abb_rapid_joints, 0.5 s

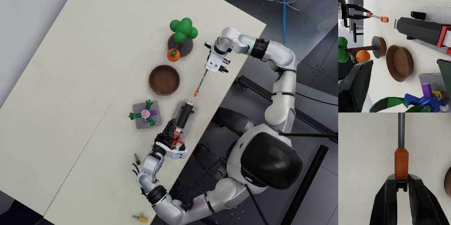R joints -62 -76 53 14 17 2 80, 284 -222 83, -1 31 -95, 99 12 2, 13. L joints -62 70 -50 13 -3 -61 -41, 270 74 147, 5 -81 -58, -22 56 -80, 69. Camera 293 65 1083, 2 -3 -100, -83 -56 0
T_ROB_R: MoveAbsJ [-61.5,-76.0,53.2,14.3,16.9,2.1,79.9], vmax, fine, tool0;
T_ROB_R: g_MoveTo 12.6;
T_ROB_L: MoveAbsJ [-61.6,70.1,-50.2,13.0,-2.5,-61.4,-41.1], vmax, fine, tool0;
T_ROB_L: g_MoveTo 69.2;

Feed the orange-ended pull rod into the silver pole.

T_ROB_R: MoveAbsJ [-63.7,-74.5,54.6,12.5,14.3,5.6,79.9], vmax, fine, tool0;
T_ROB_R: g_MoveTo 0.1;
T_ROB_L: g_MoveTo 70.1;
